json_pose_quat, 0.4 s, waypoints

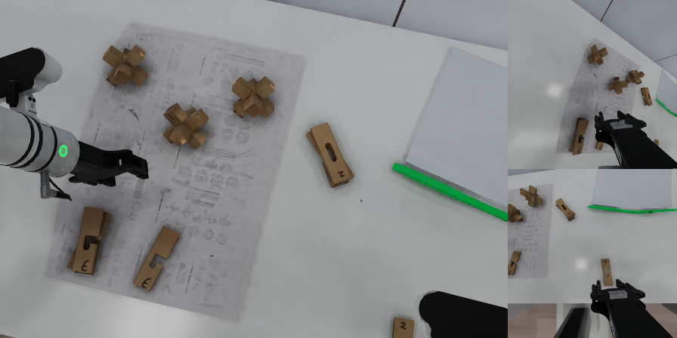R 207 -201 75, 15 9 -98, 3 -100 -9, 44. L 358 217 94, 17 -32 -93, 34 -87 36, 44. Camera 157 -17 949, 28 7 -96, 26 -97 0
{"right": {"position": [0.207, -0.201, 0.075], "rotation": [0.044, -0.996, -0.012, -0.076], "gripper": 0.044}, "left": {"position": [0.358, 0.217, 0.094], "rotation": [0.175, 0.965, 0.186, 0.056], "gripper": 0.044}}

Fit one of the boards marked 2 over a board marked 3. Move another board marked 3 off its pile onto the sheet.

{"right": {"position": [0.197, -0.207, 0.054], "rotation": [0.000, -0.997, -0.037, -0.069], "gripper": 0.046}, "left": {"position": [0.304, 0.233, 0.092], "rotation": [0.095, 0.986, 0.133, 0.030], "gripper": 0.046}}
